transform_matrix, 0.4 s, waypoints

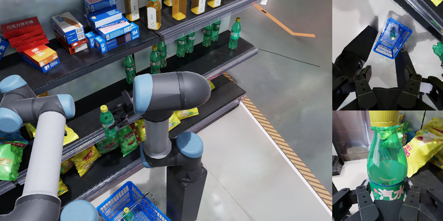R 368 -56 783, 22 90 -38, 97 -23 1, 55. L 287 182 927, -24 -17 -96, 59 -80 -1, 60. Camera -455 218 1801, 53 -40 -75, -60 -80 0
right matrix: 0.080 0.973 0.215 0.368 0.375 -0.229 0.898 -0.056 0.924 0.009 -0.383 0.783; gripper: 0.055
left matrix: 0.768 0.594 -0.237 0.287 0.571 -0.804 -0.166 0.182 -0.289 -0.008 -0.957 0.927; gripper: 0.060

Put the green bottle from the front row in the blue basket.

right matrix: 0.022 0.998 0.058 0.315 0.380 -0.062 0.923 0.075 0.925 0.002 -0.381 0.783; gripper: 0.016
left matrix: 0.769 0.597 -0.229 0.289 0.573 -0.802 -0.168 0.184 -0.284 -0.002 -0.959 0.937
